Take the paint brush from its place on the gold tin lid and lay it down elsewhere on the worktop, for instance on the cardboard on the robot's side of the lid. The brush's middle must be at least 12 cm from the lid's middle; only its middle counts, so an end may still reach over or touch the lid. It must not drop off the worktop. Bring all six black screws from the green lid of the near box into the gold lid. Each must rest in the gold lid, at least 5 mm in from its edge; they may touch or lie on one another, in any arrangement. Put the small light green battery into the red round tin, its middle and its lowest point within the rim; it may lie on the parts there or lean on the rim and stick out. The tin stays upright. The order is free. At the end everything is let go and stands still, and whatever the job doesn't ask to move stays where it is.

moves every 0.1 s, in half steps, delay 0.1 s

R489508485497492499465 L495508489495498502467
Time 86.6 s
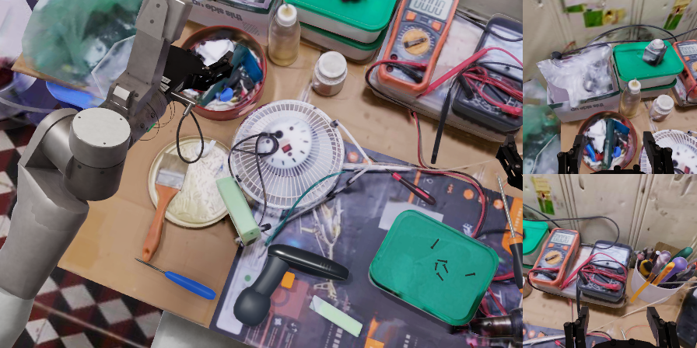C576 R587711312514558580599499484064e563702184 L479711348539559571588500452064e408699240

R481518471495486498465 L489516476491498504467
R467534445489476496477 L483528457483496506479
R453544429487466495495 L475540443475494509500
R447554412483460492500 L471548430472492510500e471486493
R443560403483458490500 L465552421468490512500
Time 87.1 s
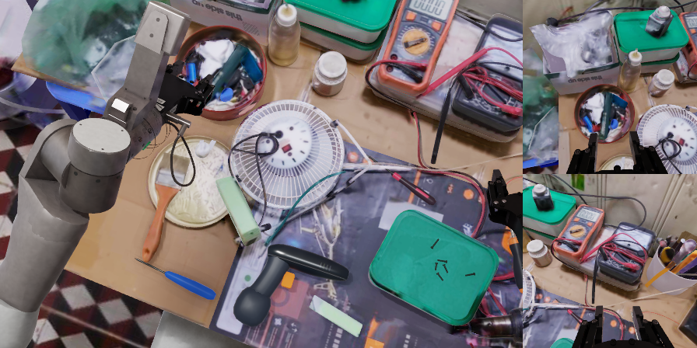C576 R575720297494565576599495512035e572693170 L473721334531575559591496458038e407699237

R440564400481456491500 L460560415466492517500
R439564398482456493500 L462560414466492517500e465480500
R440562400482456493500 L463558416465492515500e476486495
R439564398481456491500 L462558419467492515500
R438560401482456493500 L463564422467492515500
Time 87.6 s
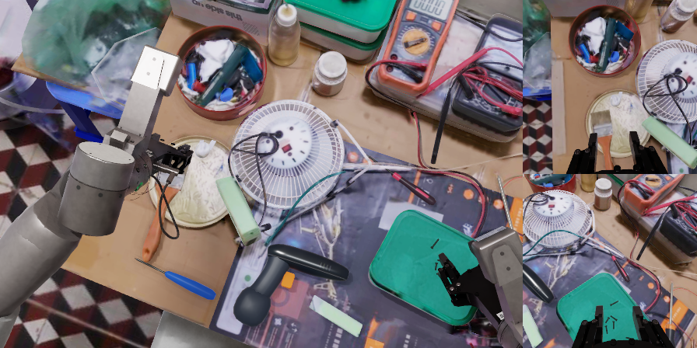C576 R561733275474575561588492547035e584678156 L466734314519591536594494467038e398692241

R435560398480454494500 L452570427466494522500e409392606
R434566407482456493500 L460574439467494519500e458430582
R433574414482456493500 L465576452471494518500
R437576438482460495500 L478574461473494512500
R445574465487464495500 L485570472476494511500
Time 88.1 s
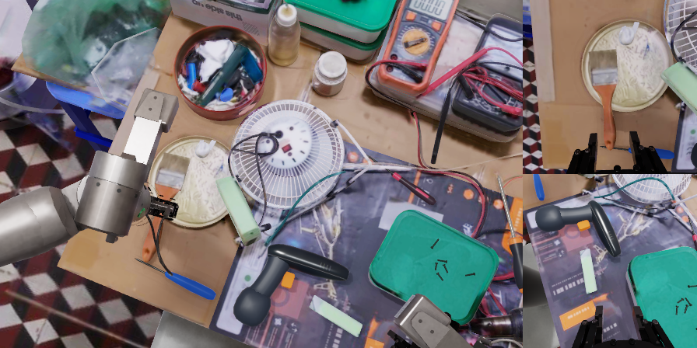C576 R545750253460585534563498578035e593670157 L457753298504600508596498474038e385677258

R460562494494476496500 L493560484484496507500e515504528
R468554508497486499500 L495550489491498504500e511498526
R475538513498494501500 L496536495
R483528512 L495526498
R492514508 L499514498
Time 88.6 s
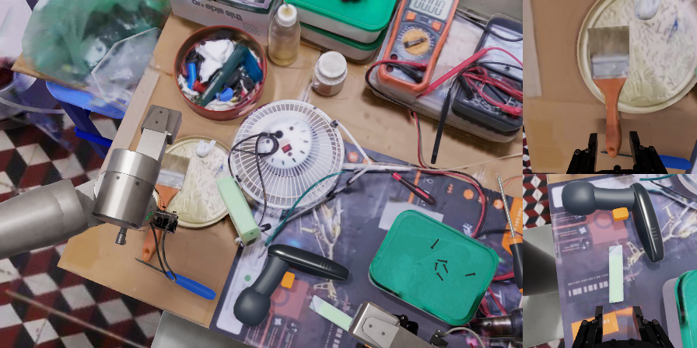C576 R537763253458587526553500585035e594678165 L456765295500600500597500476038e387678262

R496504502 L500506496e500494511
L500502496e499492512
hold
hold
hold
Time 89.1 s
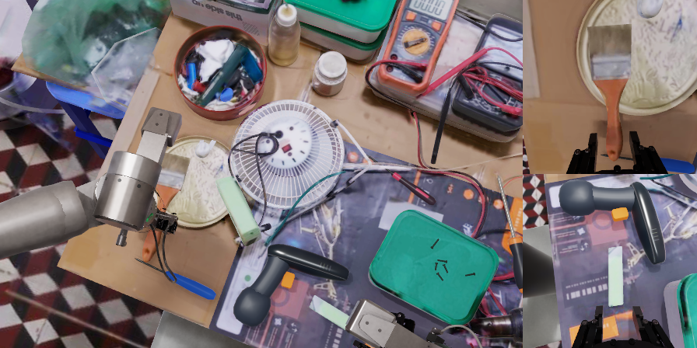C576 R537763254458587526553500585035e593680166 L456765295500600500597500476038e388677263

hold
R492506506 L501504502
R486512508 L502510505
R482520508 L501516506501502502500
R481524511500498500500 L500520504e504494518
R483524510 L498518501498504501500e503488521
R486522508 L494516505
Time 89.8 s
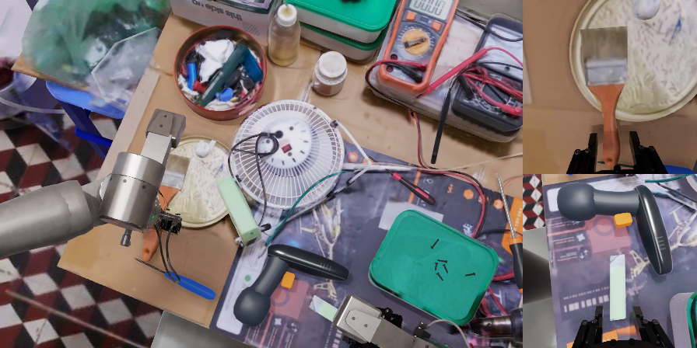C576 R533768256457587526551500586035e590683168 L456769295501600500597499474038e389677265

R489518505 L495514504
R493516503 L498512501
R495512502 L500508500
R496508502 L499506498e499490513
Le498488514
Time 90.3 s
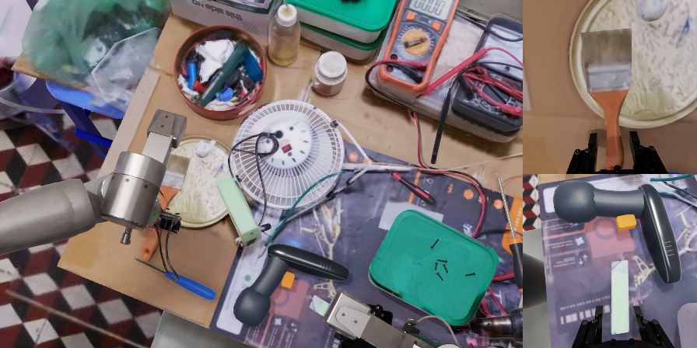C576 R530771257457587526551500586035e588686169 L457771295501600499597499474038e389677266

L495500504
L497500503
L496502502
hold
R500504500
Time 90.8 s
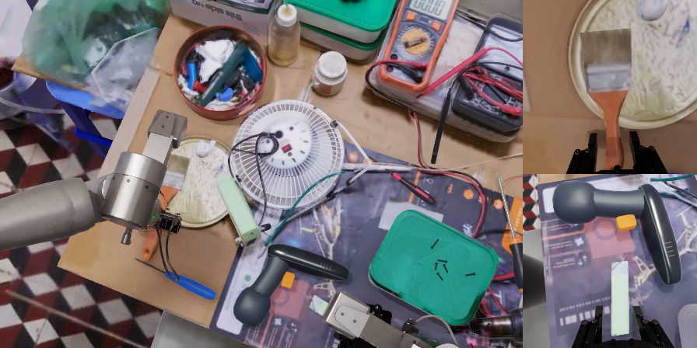C576 R530771257457587526551500586035e588686169 L456771296500600500596500474038e389676268

R500506500
R502508499
R500500500
R500500500500500500500
hold
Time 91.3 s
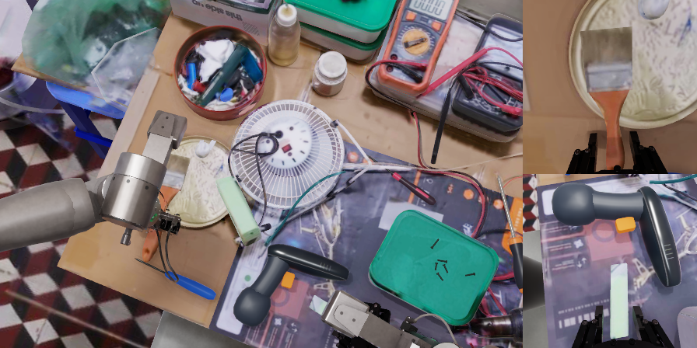C576 R530771257457586526551499586035e588686170 L456771295500600499596500474038e389676268

hold
R502502499500500500464 L500500500502500499461
R502504499500500500464 L500502500502500499461
R502504499500500500478 L500502496500500500476
R501502497500500500480 L501502497498500501480
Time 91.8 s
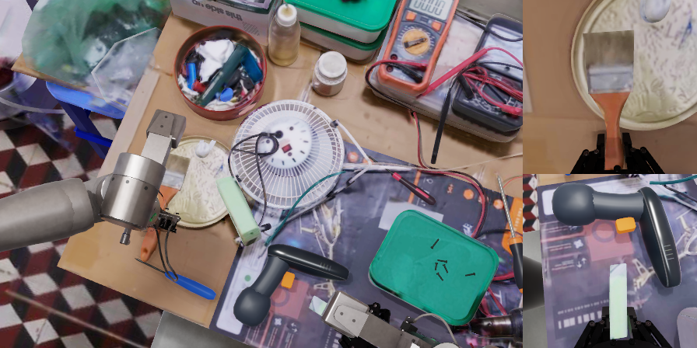C576 R530772258456586527551499586020e588686169 L456772296500600500596500474020e389675268

R501486497500500500480 L501492497498500501480
R501470497500500500480 L501484497500500500480
R498452501 L496474502
R496444502 L494468505e485470515
R496452502 L492474506e488470516
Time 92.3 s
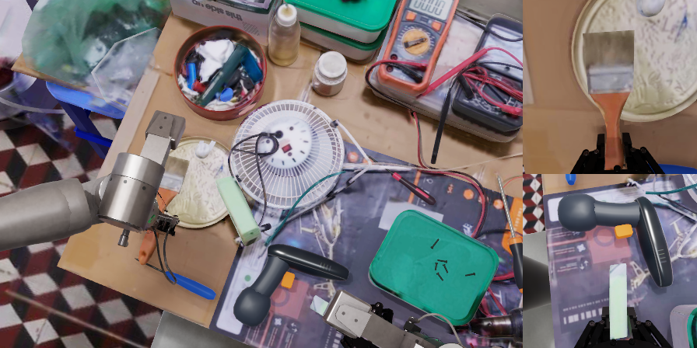C576 R530763258457586527551499586020e589684169 L455768294500600499597500474020e388674268

R496466502 L491482509
R497484499 L495490504
R500494500 L500496504
L502498504
L502498504
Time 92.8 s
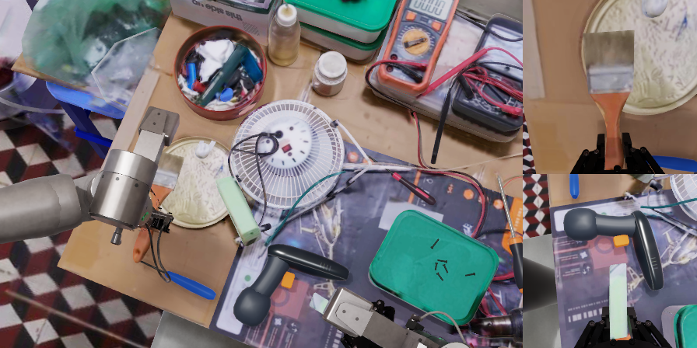C576 R529759258456586527551499586020e591684169 L454765295500600500596500474020e385669269

L502498504
L502498504
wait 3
R494484501 L484498498
R488468503 L467498495
R471438519501504502490 L449498490500502500490
R463418534503508503490 L443498486498504501490
R446420570507510506490 L439500486499504503490
R441436594507510506490 L441500487501504502490
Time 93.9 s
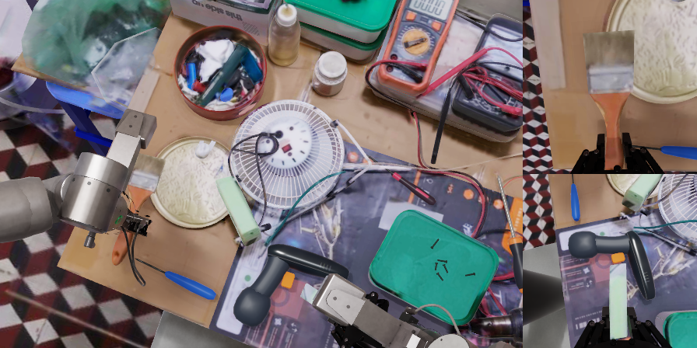C576 R523745263457586528556501583020e588688175 L443765294501600500596499472020e380663267

R441458618510510507490 L452520486499506503490
R447478627510512507490 L464538488499506503490
R450490628507512506490 L480540489
R450492628507512506490 L490536491
R452492629506512504490e420528595 L498520496
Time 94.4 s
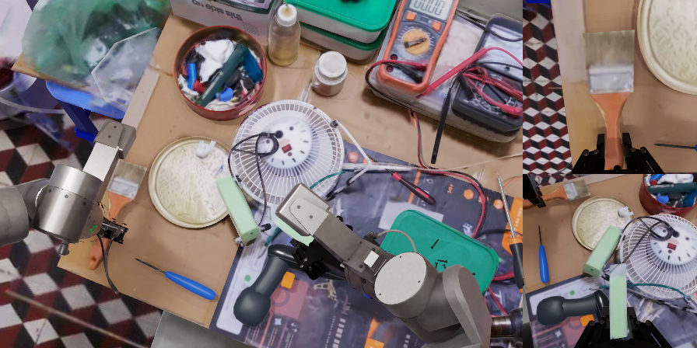C576 R509740293456582538565500576020e573700198 L437771292500600501595500468020e377659265

R451494627506512504490e415518590 L498508495
R446492625505512506490 L498504496
R451492625507512506490 L497504497
R451490627507512506490 L497502497
R452492624505514506490 L497502497
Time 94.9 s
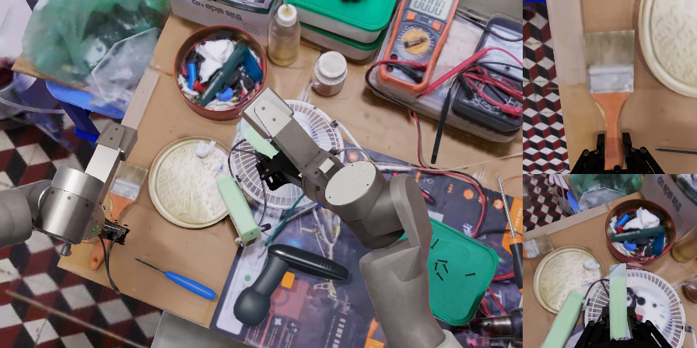C576 R497740324458578546573499568020e555702220 L437772292500600501595500468020e378660265

R451508620504514505490 L497502497
R450524614504512505490e452458589
R457548589504508505490e493456582
R475566572504506500490
R487572545
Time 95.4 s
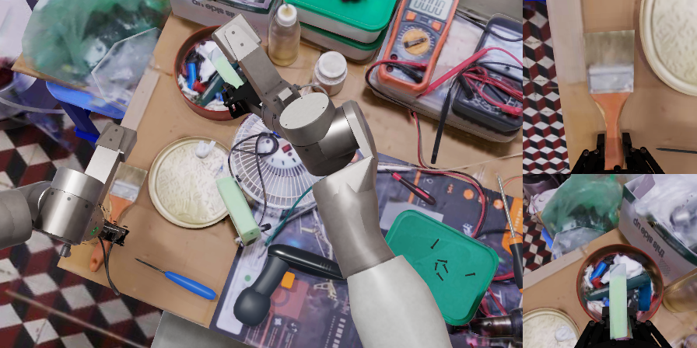C576 R485751351458573553580502560020e545692241 L436772292500600500595500469020e378660265

R496562530
R498544521
R505532515501498493490
R505514511502498495490
R509502509504498494490
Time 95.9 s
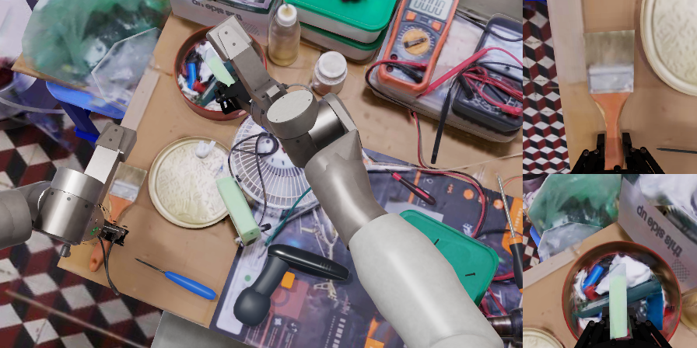C576 R484761354459575553580501560020e547685251 L436772292500600500595500469020e378660265

R502496505
R502498504
R501498502
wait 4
R501498502499500498514 L500496500500500500518
R499496503500500500507 L500492500500500500518
R504482494 L502476499499500498515
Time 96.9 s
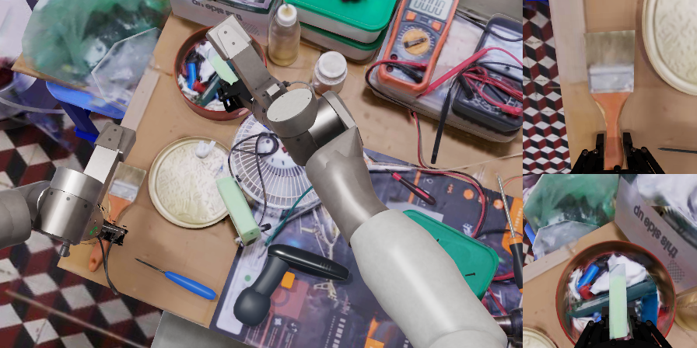C576 R485759354460574553580500560028e551684251 L436771291500600500595500469035e376657264

R507468486 L504462500
R517444470497500497500 L502436510506510495500
R525424458494500496500 L501418513511520491500
R542418442489502494500 L490410522518528486500
R560426427484502489500e575502477 L481412530520536482500
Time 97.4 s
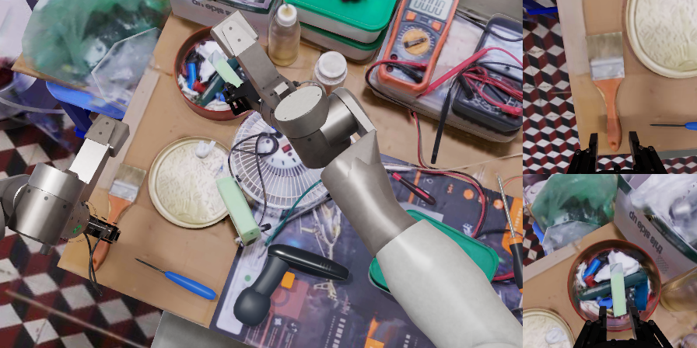C576 R491745345464579549580500560027e561686247 L435756294508599507590496457037e373644262

R572450422484500489500e577500472 L465424540521536484500
R587472420485500487500 L456434548521534484500
R593494415482502488500 L447448554519534485500
R590502412482502488500 L438458558520534487500
R600504414482502484500 L436466562520534487500
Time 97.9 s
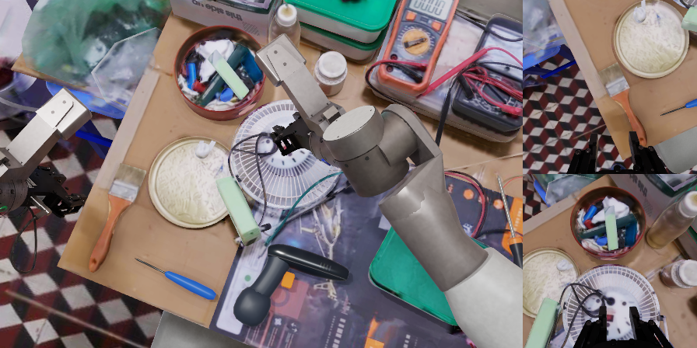C576 R511739323472589535581503558027e581683239 L426740307530593520568494427037e371618255

R603502417484500483500 L436470562520534487500
R602502419484500483500 L442476557517528488500
R600504416482500484500e579426476 L448480550513522490500
R601502418484500483500e573424472 L464484538510516493500
R602500419484500483500 L475490528508512494500
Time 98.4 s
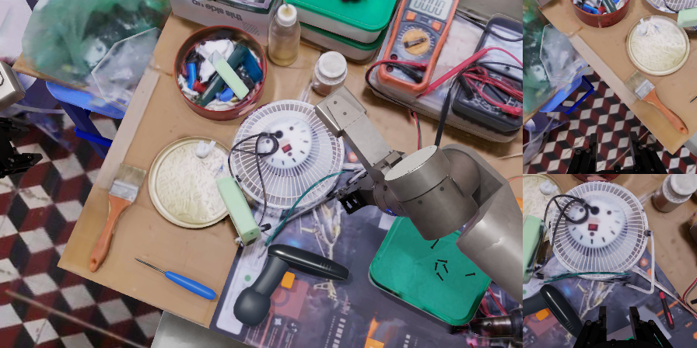C576 R539740298486597518582501557027e604666232 L414733321546586524546499411037e371613253

R597506417482502484500 L493494514505506496500
R597514417483502486500 L496498506
R587526426484500488500
R578534435484502488500e524462474
R560536447486502489500
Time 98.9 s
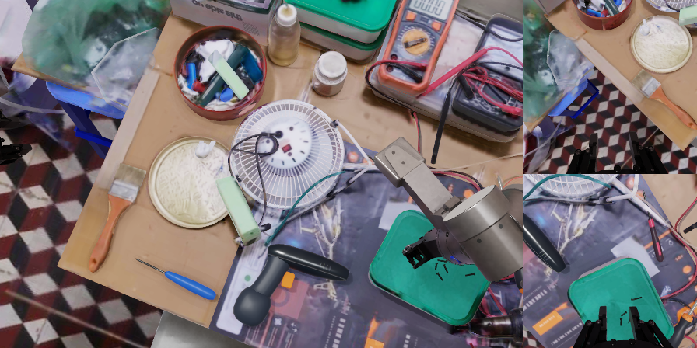C576 R560746280497600504583500556027e614655224 L413732322547585524545500411037e371613253

R548534461490500491500
R532528473494500496500
R523522479e507476501
R510514487e503478507
R509502496
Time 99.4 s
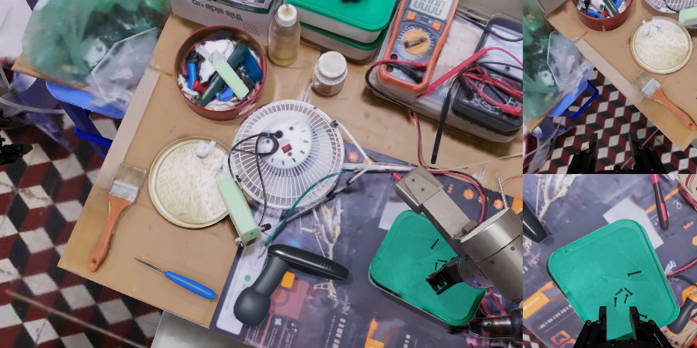C576 R566752274500600500583500556027e616652222 L413732322547585524545500411037e371613253

hold
hold
hold
R502510499
R502520499
R503524497
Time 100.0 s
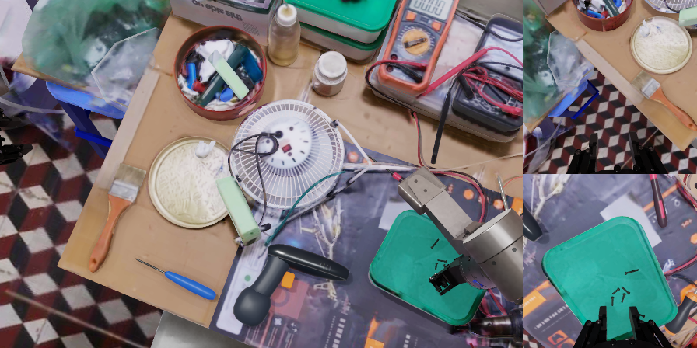C576 R567754275500600501583500556027e615650224 L413732322547585524545500411037e371613253

R500524496e495488524
R498520496e495482528
R505512502
R503510503
R500508500
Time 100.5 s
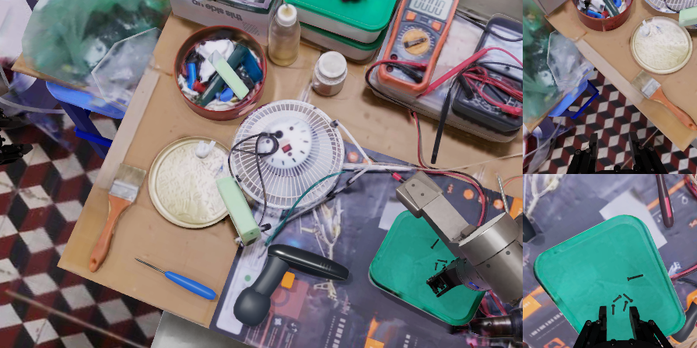C576 R567757275500600501583500556027e615649227 L413732322547585524545500411037e371613253

R499504498e496490515
R498504496e498488514
hold
hold
hold
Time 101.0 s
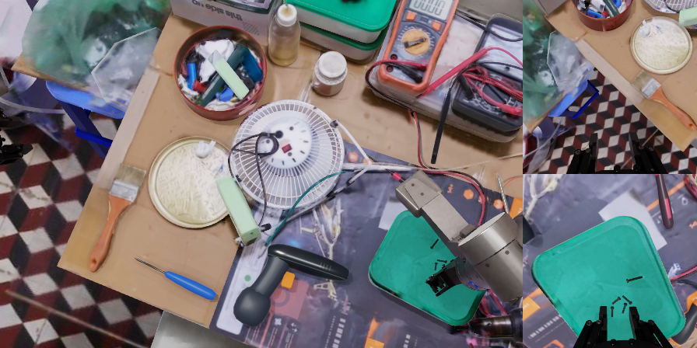C576 R566758275500600501583500556026e614647228 L413732322547585524545500411037e371613253

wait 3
R501504497497500499495
R501504497497500499495
R501504497499500498490
R502504499500500500490e498486514
R501506497498500501491e497482517
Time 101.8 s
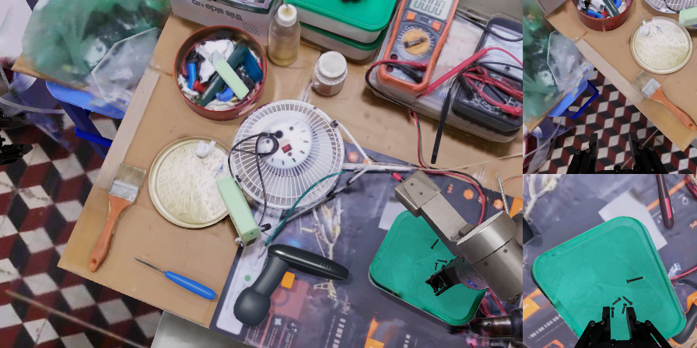C576 R566758274499600500583501556013e614647229 L413732322547585524545500411037e371613253

R504504500499500498493
R504506500499500498494
R505506502501500497495
R502504499
R502506499e495486513
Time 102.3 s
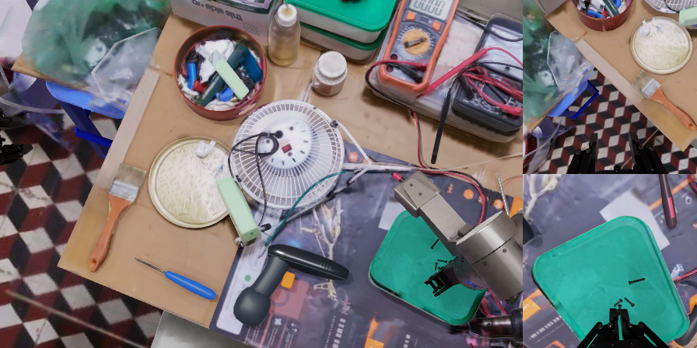C576 R566759274500600500583500556004e614645231 L413732322547585524545500411037e371613253

R502496499e497480512
R504486498500500500505
R502468499
R501454502
R501454506
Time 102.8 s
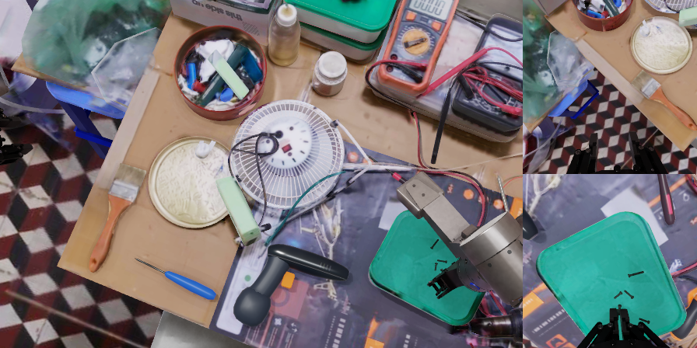C576 R566754273500600499583501556004e614641231 L413732322547585524545500411037e371613253

R501458506e502468499
R500476504e500476504
R503490507
hold
hold
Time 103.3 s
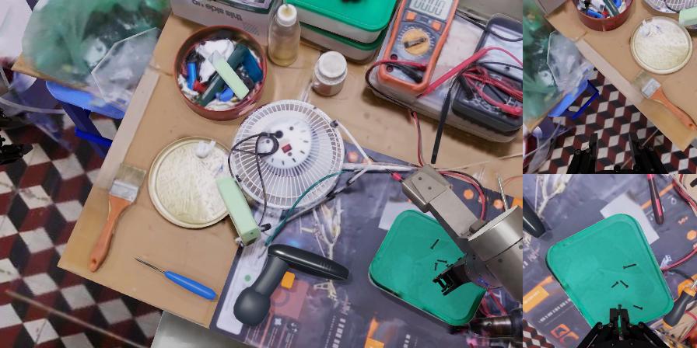C576 R566749274499600500583501556004e614637232 L413732322547585524545500411037e371613253

hold
R483496506501498502500
R467492510503494503500
R435492522507490506500
R411494527508488508500
R391496531509484511500
R381500533512484512500
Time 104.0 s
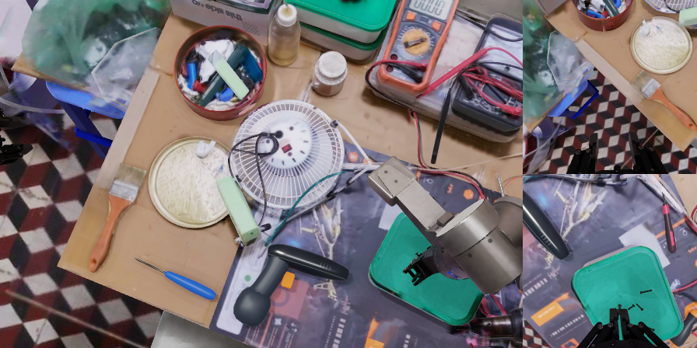C576 R550747280494600506578501563004e609639239 L413732322547585524545500411037e371613253

R378502535511484510500
R374504532509482511500
R373504535512482512500
R378504535512484512500
R377504533509484511500
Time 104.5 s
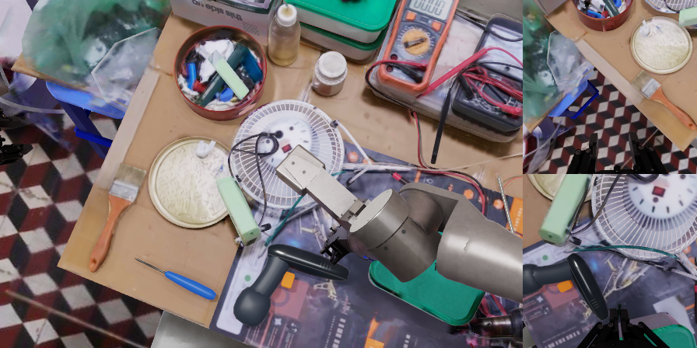C576 R519747290483597515568501573004e596646253 L413732322547585524545500411037e371613253

R376502536511484510500e433550536
R373502535512482512500e432552530
R373504530508484514500
R376504531510484513500
R378502535512484512500
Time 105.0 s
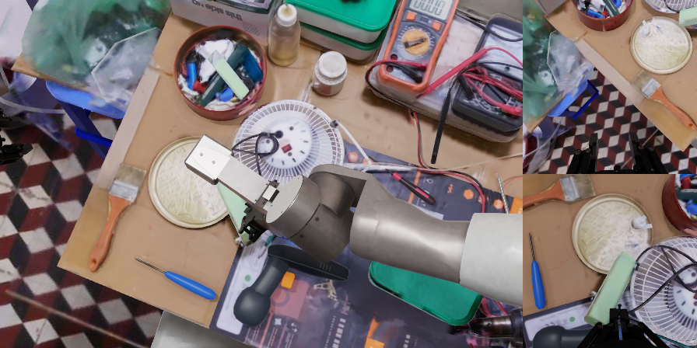C576 R488748300470593522556499583004e577655262 L413732322547585524545500411037e371613253

R383520532509484511500e418548513
R388536534511486510500e416556503
R417562524507490510500
R441576520505490506500
R474578516
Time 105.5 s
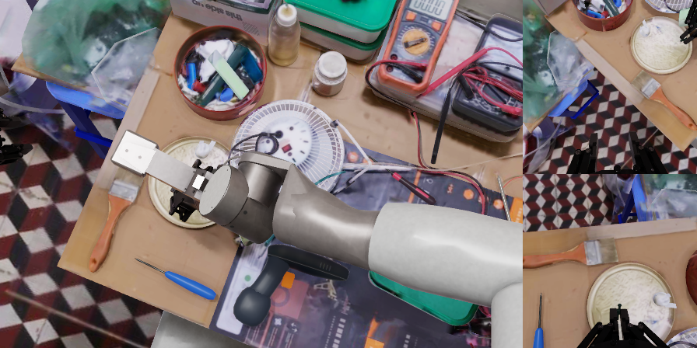C576 R464758309459588526545495589004e559665264 L413732322547585524545500411037e371613253

R482568508e458552475
R489552505e473550473
R492538497495504502500
R495518498
R497506499
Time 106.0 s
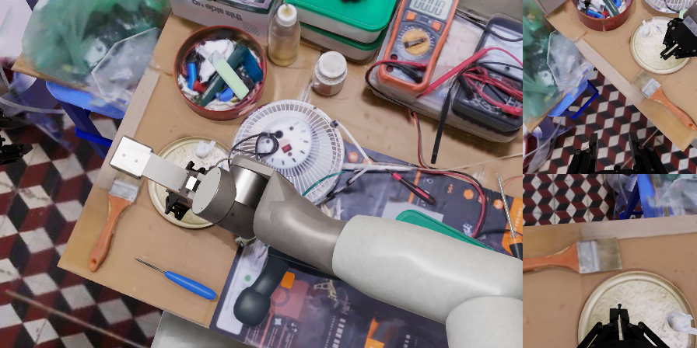C576 R462770311459588525545495589004e551672261 L413732322547585524545500411037e371613253

R497500497
hold
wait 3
R498498501500500500514
R500498500500500500506
R503480497
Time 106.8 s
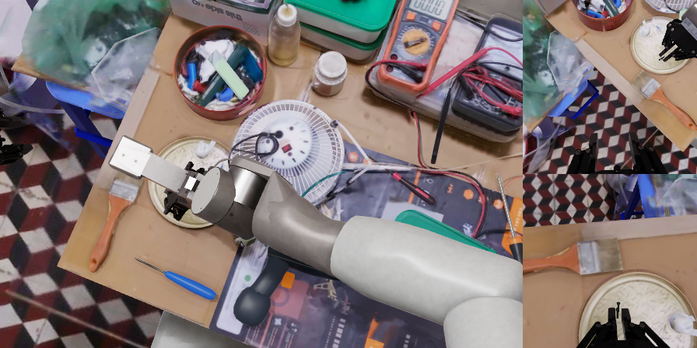C576 R461769310459588525545496589011e553672261 L413732322547585524545500411037e371613253

R508464494
R522432490501496497500e551490501
R537410484499490492500e565480504
R566410477498486490500
R594424471500482489500
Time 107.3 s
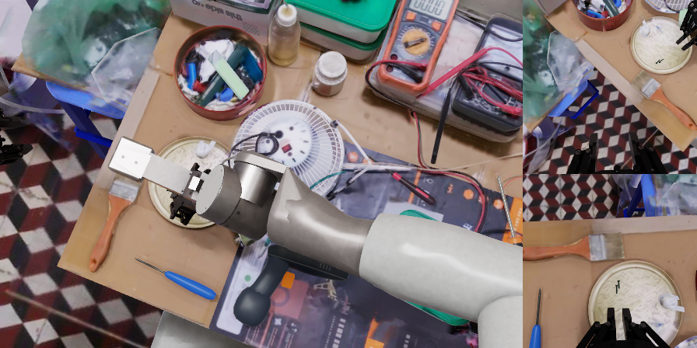C576 R471752303463591519537495593009e566666261 L413732322547585524545500411037e371613253

R621458472500480485500
R630482473499480483500
R638496471499482483500
R636496470497482484500e584444473
R636496470497482484500
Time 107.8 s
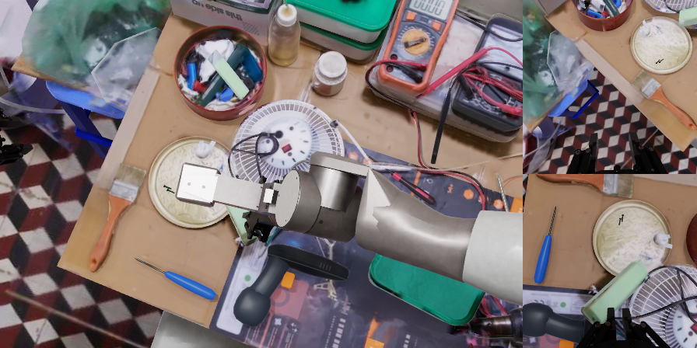C576 R503748294472595511518494598009e587650258 L413732322547585524545500411037e371613253

R634496471498482486500
R636496470497482484500
R636494470498482481500
R636494470499482483500e557450451
R635496468497482484500e555460442
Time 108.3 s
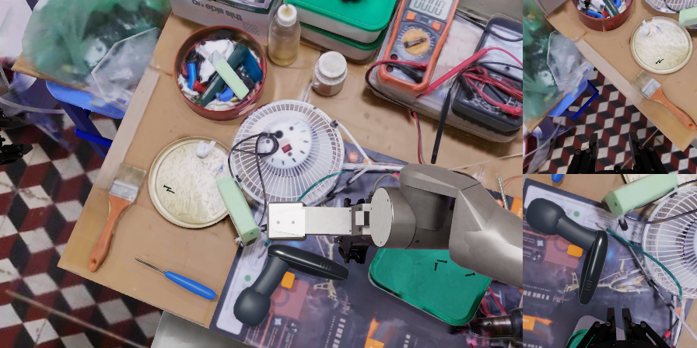C576 R533747286483598505501495600009e601637250 L413732322547585524545500411037e371613253

R634496467495484485500
R632496467497482484500
R623500471498484486500
R611504470497486488500e542502431
R592510476497490488500e536522434
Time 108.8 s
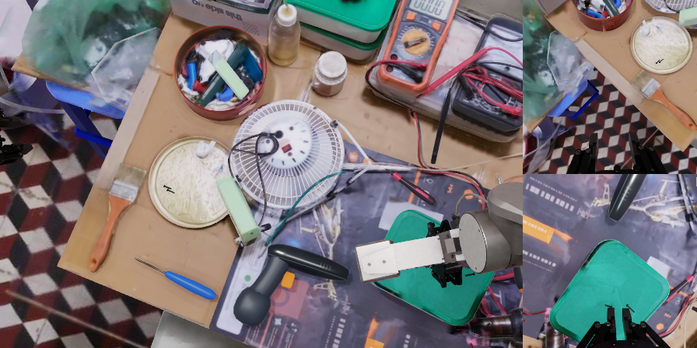C576 R567748278497600500482499598009e612630235 L413732322547585524545500411037e371613253

R571518477497494493500
R545518484
R536516486e514522467
R517508494e510522474
R504506494
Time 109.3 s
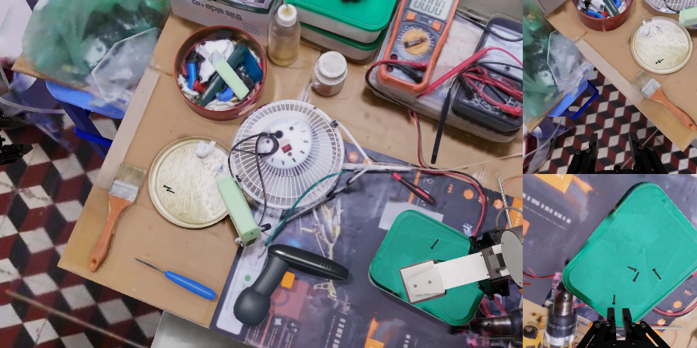C576 R576751275500600499479501598009e616633227 L413732322547585524545500411037e371613253

hold
hold
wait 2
R502512499
R501524497
R500528496
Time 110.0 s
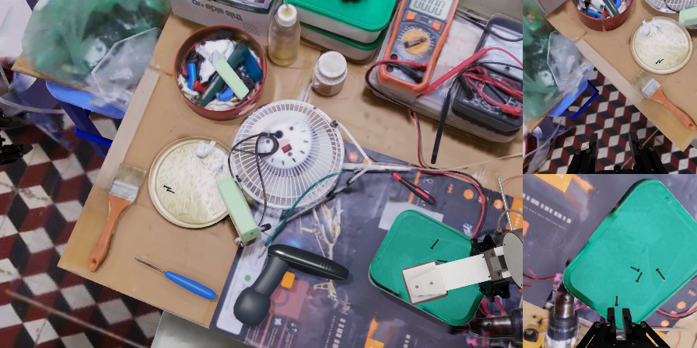C576 R577754275500600499480500598009e617636226 L413732322547585524545500411037e371613253

R500526496e499528494
R500522496e502530490
R496518495
R499512498
R498508501
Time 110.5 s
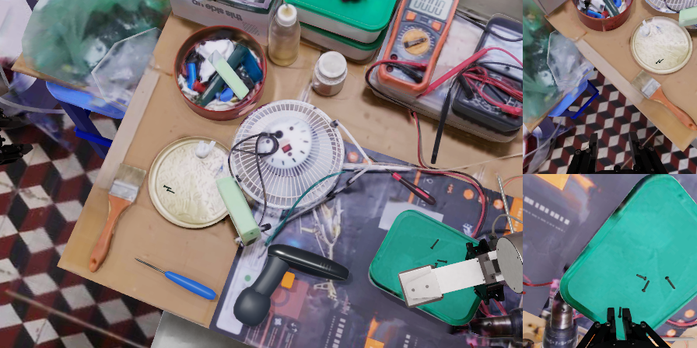C576 R577758274500600499480501598009e616640226 L413732322547585524545500411037e371613253

R498504501
R498504501
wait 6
R498504501502500499495
R498504501502500499495
hold
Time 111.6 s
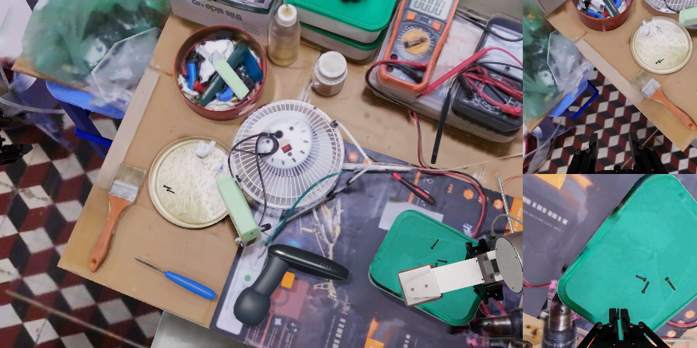C576 R577759275500600500480500598002e616641226 L413732322547585524545500411037e371613253

hold
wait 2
R499494498
R499484498
R500466500
R503454503e510488474
